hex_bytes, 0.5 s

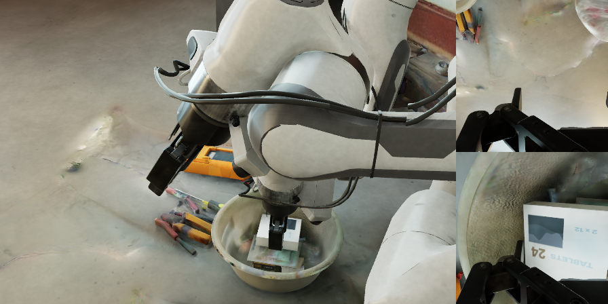R 112 851 910, 6 95 31, -20 31 -93, 88. L -79 494 644, -42 87 25, -47 3 -88, 88. Camera 896, 0 58 82, 100 0 0

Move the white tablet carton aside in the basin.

7FF7AD736A5A7ED806000800800800800800800003
